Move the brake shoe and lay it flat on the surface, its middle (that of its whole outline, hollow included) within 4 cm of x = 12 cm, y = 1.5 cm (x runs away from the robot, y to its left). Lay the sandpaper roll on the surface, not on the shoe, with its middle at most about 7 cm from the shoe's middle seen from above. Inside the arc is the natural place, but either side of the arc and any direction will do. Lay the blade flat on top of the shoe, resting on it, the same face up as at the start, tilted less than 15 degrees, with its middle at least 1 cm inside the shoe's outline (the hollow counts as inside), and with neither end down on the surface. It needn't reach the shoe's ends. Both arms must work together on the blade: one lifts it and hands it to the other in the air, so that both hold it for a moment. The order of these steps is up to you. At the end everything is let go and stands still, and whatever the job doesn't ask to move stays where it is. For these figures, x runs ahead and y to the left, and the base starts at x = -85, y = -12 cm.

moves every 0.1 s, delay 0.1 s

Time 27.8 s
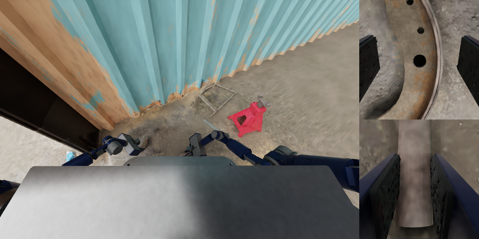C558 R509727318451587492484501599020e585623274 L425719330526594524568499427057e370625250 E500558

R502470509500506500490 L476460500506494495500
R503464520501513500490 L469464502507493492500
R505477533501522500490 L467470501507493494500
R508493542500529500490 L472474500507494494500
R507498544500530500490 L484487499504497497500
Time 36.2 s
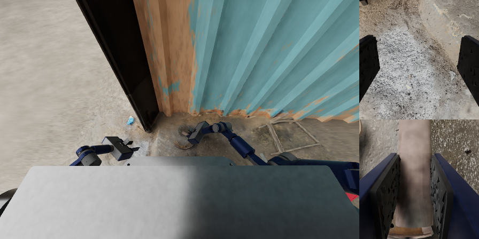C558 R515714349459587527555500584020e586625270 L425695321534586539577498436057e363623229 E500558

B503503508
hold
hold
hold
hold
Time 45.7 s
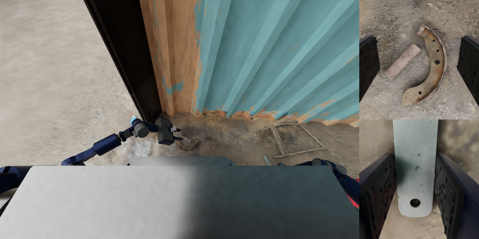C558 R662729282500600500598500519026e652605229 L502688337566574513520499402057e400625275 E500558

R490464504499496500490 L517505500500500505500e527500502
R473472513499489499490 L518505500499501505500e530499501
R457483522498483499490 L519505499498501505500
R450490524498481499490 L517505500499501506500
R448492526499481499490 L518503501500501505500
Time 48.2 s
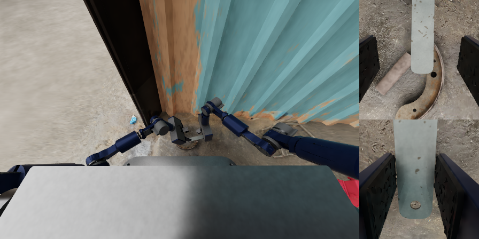C558 R539701342515599503481500598026e580610291 L514692337556582511519500402057e420623276 E500558

hold
hold
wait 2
L506510501499499500493
L511519503499499500493
L513520503
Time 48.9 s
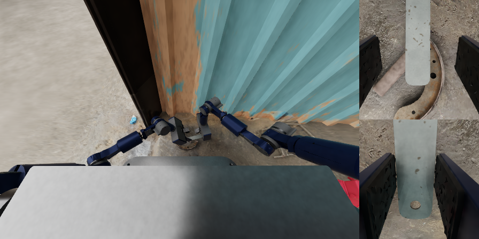C558 R539701342515599503481500598026e579609291 L516697336556582510519499402052e423622277 E500558

L514520503
L512516503
L509513502
L505506501500500500460
L502500500500500500460
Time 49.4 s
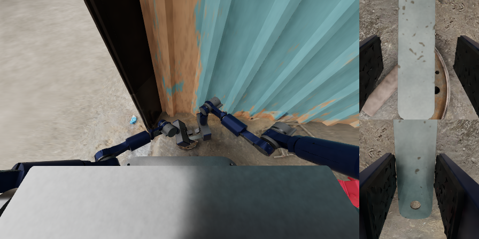C558 R540701342515599503480500598026e579609291 L521704338556582510519499402028e430619279 E500558

L500499500500500500472
L500500500500500500475
L501500501500500500475
L500500500500500500475
hold
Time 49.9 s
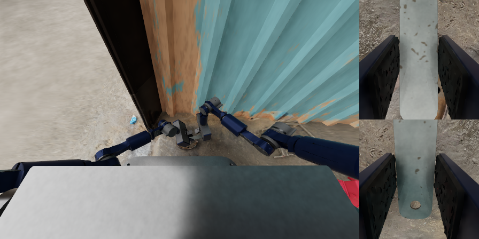C558 R539701342515599503481500598026e579609291 L520704338555583510519499402026e430619279 E500558

hold
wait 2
R500500500500500500525
R500500500500500500525
R501500500500499500515
hold
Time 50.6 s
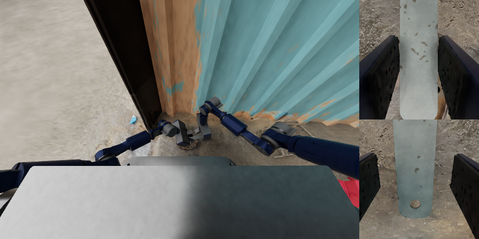C558 R540701342515599503481500598050e579609291 L520704338555583510519499402026e430619279 E500558

hold
hold
R501491500
R501481500
R513477503
R525475506
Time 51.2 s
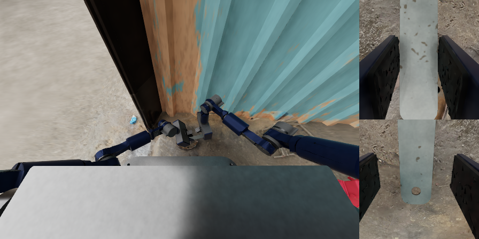C558 R542694342515599503480500598050e584609291 L520704338555583510519499402026e430619279 E500558

R535477507 L489510495499500505490
R541480508 L477519489498501510490
R537484507 L469526484498502513490
R530488506 L464531482497502514490
R515494503 L475530488498502510490
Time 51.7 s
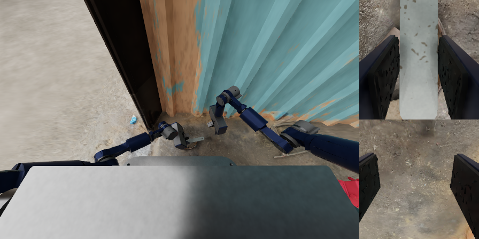C558 R560685346515599503480500598050e597608292 L509713332541591507518499402026e430619278 E500558

R504498501 L487528494499501505490
L497520498
L500514500
L500507501
hold
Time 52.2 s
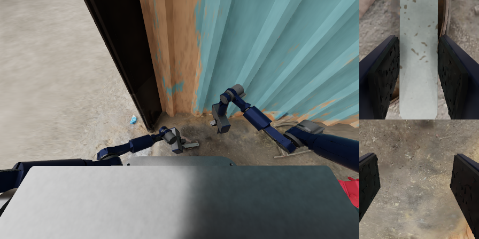C558 R561684346515599503481500598050e599607293 L505724330536593505517499401026e433617280 E500558

hold
hold
hold
L500500499500500500519
L500500500500500500519
L500501500500500500510
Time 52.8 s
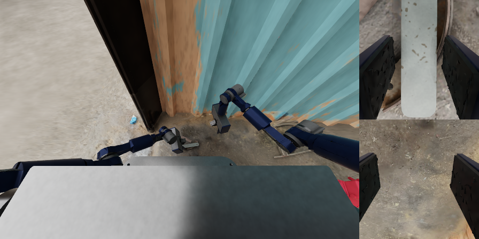C558 R561684346515599503481500598050e599607293 L505724331537593505517499401045e433617280 E500558

hold
hold
hold
L500490500
L500480500
L498470499501500500532
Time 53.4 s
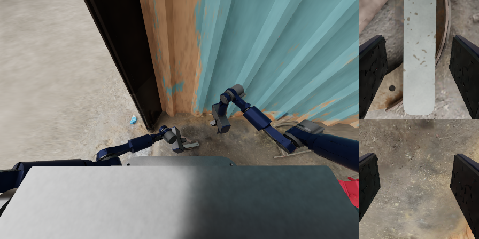C558 R561684346515599503481500598050e599607293 L506719331537593506517500401045e430619279 E500558

L497463498501500500532
L495458498500501499510
L493455499500500498500
L493463499e493507490
L495471498500500499500e499506491
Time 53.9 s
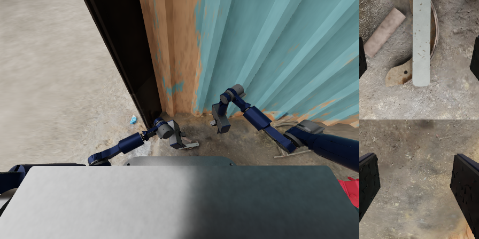C558 R561684346515599503481500598050e599607293 L504698331539592507517500401077e422623276 E500558

L498485498
L500498500
hold
hold
hold
